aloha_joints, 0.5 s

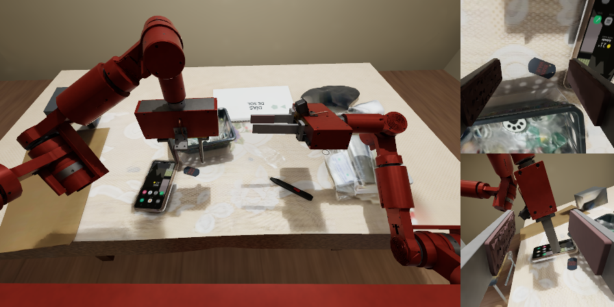R joints 139 -87 -91 -67 94 90 -44, 477 -56 221, 0 100 0, 94 0 -34, 48. L joints -155 -103 148 -77 -54 118 102, 473 112 106, -1 0 -100, -6 100 0, 59. Torso joints 579. Base. Head 0 50. Camera 112 2 549, 65 0 -76, 0 -100 0
[-2.706, -1.806, 2.575, -1.352, -0.945, 2.056, 1.784, 0.63, 2.421, -1.511, -1.596, -1.171, 1.637, 1.569, -0.776, 0.51, 0.579, 0.000, 0.000, 0.000, 0.000, 0.872]

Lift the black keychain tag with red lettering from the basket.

[-2.687, -1.787, 2.590, -1.314, -0.911, 2.003, 1.828, 0.62, 2.421, -1.511, -1.596, -1.171, 1.637, 1.569, -0.776, 0.50, 0.579, 0.000, 0.000, 0.000, 0.000, 0.871]
